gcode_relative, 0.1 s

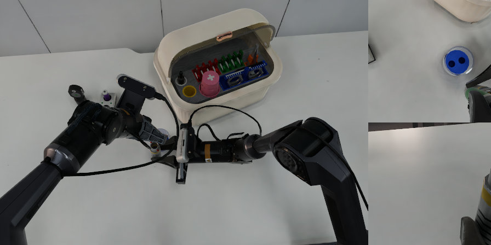R 317 83 81, 17 95 -27, 98 -18 -1, 29. L 338 106 226, 39 -23 -89, -53 -84 -1, 16. Camera 9 43 896, 43 -5 -90, -11 -99 0

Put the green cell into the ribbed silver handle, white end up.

T1 G91 G1 X0.0 Y0.0 Z0.0 A0.0 B0.0 C0.0 S18.7
T2 G91 G1 X-1.0 Y-3.0 Z-6.0 A0.0 B0.0 C-0.4 S10.5
